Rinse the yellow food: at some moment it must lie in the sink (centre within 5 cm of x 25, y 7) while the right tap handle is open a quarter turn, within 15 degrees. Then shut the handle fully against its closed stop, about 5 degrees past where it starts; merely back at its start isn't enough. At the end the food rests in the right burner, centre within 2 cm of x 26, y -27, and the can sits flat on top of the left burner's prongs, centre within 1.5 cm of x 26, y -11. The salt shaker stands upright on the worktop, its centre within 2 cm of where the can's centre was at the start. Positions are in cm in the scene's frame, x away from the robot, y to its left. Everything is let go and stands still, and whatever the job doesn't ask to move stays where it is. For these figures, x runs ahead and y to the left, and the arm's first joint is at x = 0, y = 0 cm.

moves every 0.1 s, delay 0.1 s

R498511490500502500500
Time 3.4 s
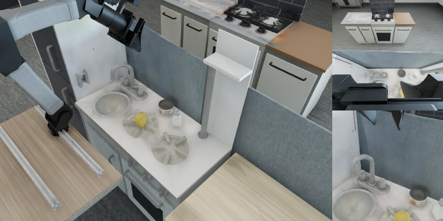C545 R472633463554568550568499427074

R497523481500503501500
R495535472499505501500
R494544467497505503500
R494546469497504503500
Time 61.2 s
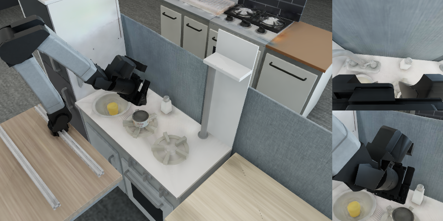C545 R473686451549565558577500436064

R467504505497493502500
R470505503497495502500
R468506503496495502500
R461508505496494502500
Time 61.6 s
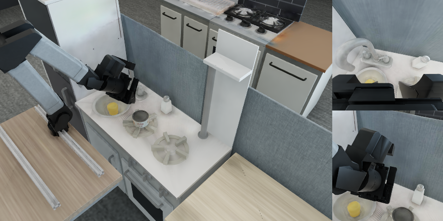C545 R461688455540567563585500447064

R470506502496497502500
R478505499496500501500
R483504498496502501500
R483504498497502501500
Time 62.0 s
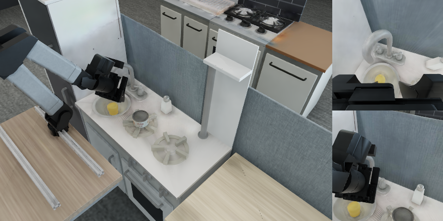C545 R449690458531569566590501457064

R486504497497502501500
R490504496497503501500
R492503497497503500500
R494502497498504500500
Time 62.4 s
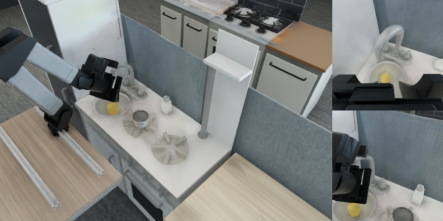C545 R444692459528570566592501460064

R494501497498504500500
R496500497498504500500
R496499498498503499500
R498500497498504499500
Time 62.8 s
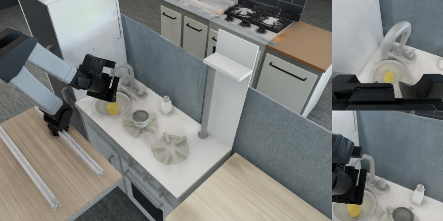C545 R441692460526571566593502462064

R500500496498504499500
R503500494498505499500
R504499495499505499500
R503499495499505499500
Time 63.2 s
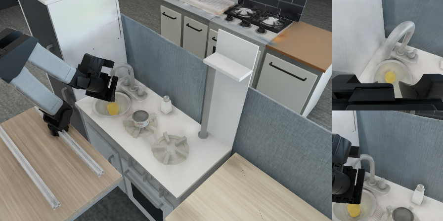C545 R440693460525571566593501463064

R503499495499505499500
R503499496499504500500
R502500496
R500501497
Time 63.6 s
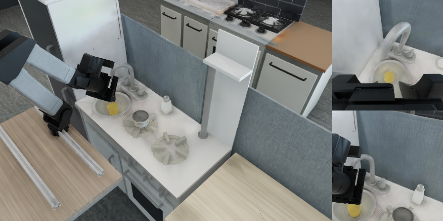C545 R441692459528571565592500460064

hold
hold
R501499501
R501499501
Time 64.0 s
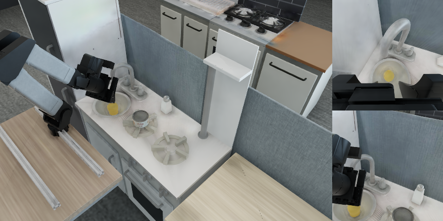C545 R441693459528572564591501459064

R501499502
R501499502
R500499502
R500499502
R500499502
R501499502
R501499502
R501499502
R500499502
R500499502
R501499502
R501499501
hold
R504510508
R507520514
R508518514
R509514516503500497500
R512504521508500495500
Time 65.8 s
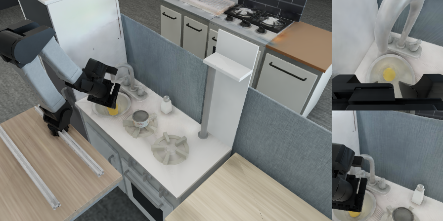C545 R441701459525577559591502459064

R511507520507500495500
R508506515505500496500
R507503513505500496500
R507502512505500496500
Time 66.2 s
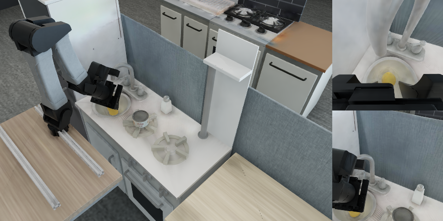C545 R443705462527575561591501459064

R505504510504500497500
R504505507503500498500
R503504507503500498500
R503504507503500498500
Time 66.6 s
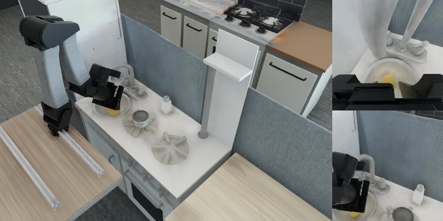C545 R444708463527573562591501459064

R503504505502500498500
R502501504
R502498504
R502498504
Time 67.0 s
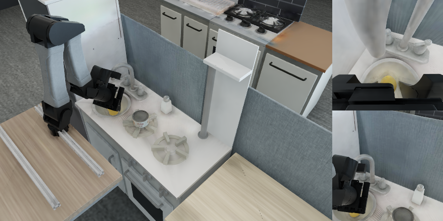C545 R444709464528573563591501459064

R501498503
R501499503
hold
hold
